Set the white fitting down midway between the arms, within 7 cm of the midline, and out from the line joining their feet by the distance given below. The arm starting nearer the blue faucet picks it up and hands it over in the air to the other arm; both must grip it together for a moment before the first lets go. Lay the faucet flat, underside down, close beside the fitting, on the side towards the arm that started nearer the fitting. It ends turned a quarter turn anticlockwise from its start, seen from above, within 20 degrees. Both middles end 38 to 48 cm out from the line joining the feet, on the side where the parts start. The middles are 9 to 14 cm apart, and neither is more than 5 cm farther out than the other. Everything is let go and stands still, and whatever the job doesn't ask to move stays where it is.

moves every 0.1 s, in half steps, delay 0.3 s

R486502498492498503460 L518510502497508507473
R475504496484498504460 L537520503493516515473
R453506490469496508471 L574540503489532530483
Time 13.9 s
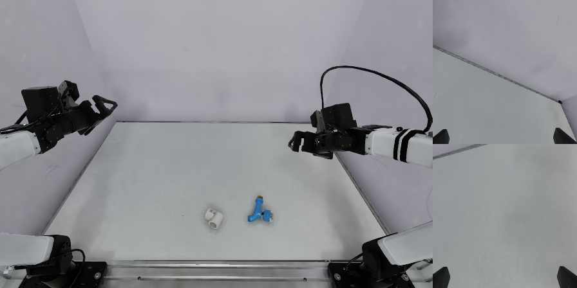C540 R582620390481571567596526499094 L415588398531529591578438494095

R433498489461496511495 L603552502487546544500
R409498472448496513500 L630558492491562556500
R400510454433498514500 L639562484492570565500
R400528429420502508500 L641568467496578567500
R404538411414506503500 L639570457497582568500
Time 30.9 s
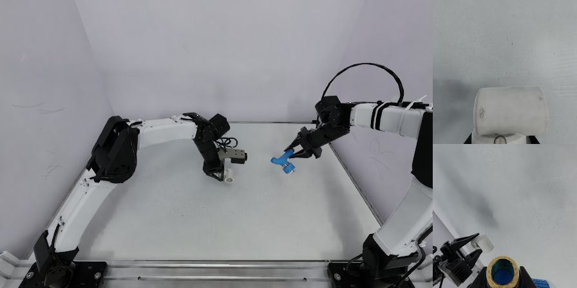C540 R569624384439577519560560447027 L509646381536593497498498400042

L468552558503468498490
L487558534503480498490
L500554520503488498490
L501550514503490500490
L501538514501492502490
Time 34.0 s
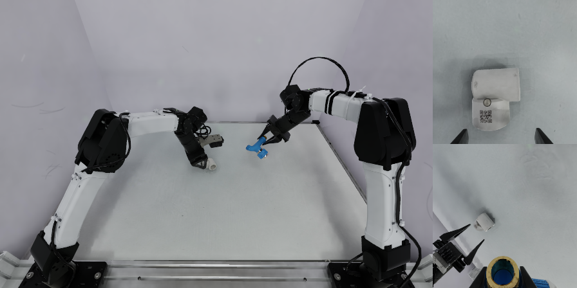C540 R546627405439579509568558454027 L492646397531594514533503406060

R397482436501476502490 L510404401545478504500
R413480442503478500490 L504406430546474496500
R437480457504484502490 L498418462540476491500
R451480469504488502490 L494428477533478488500
R468482483504494502490 L493444500525482490500
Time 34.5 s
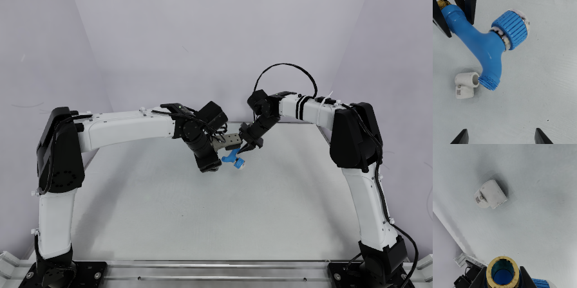C540 R523630395439579496575556466027 L503623372527590534530525408060

R478482494504496502490 L491458509517486493500
R484482499 L492468513513490493500
R484482499 L494470509508494494500
R483482500505498504490 L496472505508496494500
R484482502505498504490 L496470505508496494500
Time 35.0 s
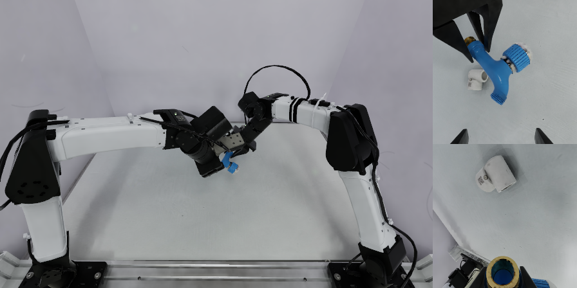C540 R516629388440579491578556471027 L503616365526583549538538416060

R486482501505498504490 L496472505508498494500
R487486499 L497478502506498495500
R494494499 L500490500
R497496500
R500496503 L502508499
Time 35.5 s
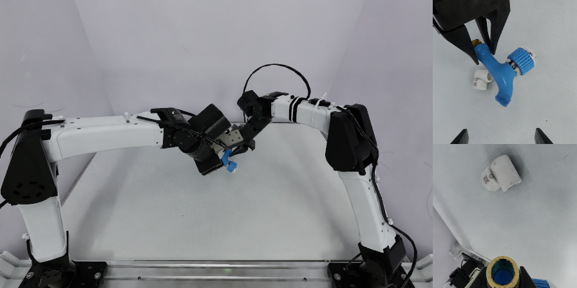C540 R514628388439579492578557472027 L502613366526581553541540418060

R500498503 L502510499
R500496503 L500508500
R500496503 L500508500
R500498503 L500508500
R500498503 L500508500
L502508499
L502506499
L502506499
L510518507498500501488
L517532517497502500488
L527548527497502500492
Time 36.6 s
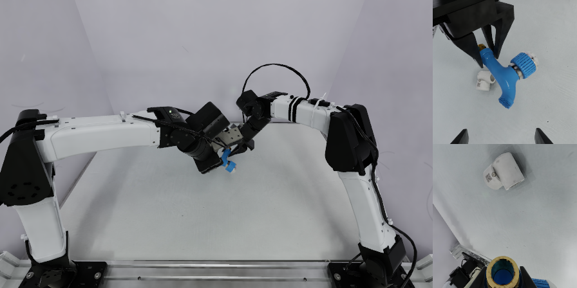C540 R514627388439579492577557473027 L502611366527580554541541419060

L533558535
L530552535
L525542534
L517526530
L513516525
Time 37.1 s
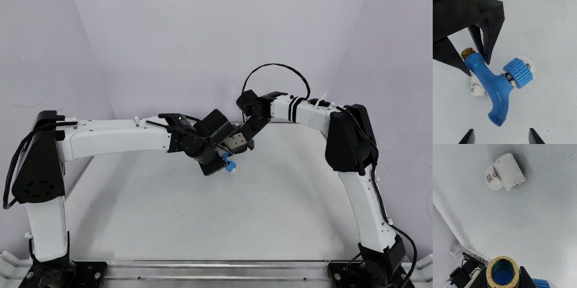C540 R514627388439579492577557473027 L506619368526581553541541418049

L511512519
L507514517
L505512514
L503508510
L501506509
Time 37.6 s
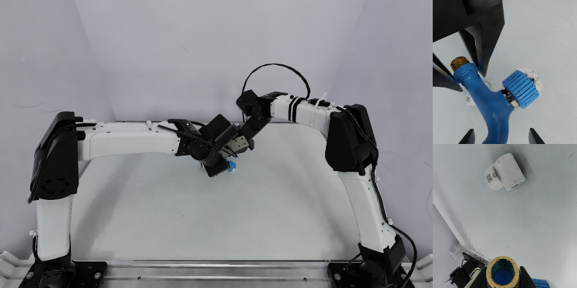C540 R514627388439579492577557473027 L508624372527580554542540419049

L500506507
L500506507
L500506507
L499506506
L501502504
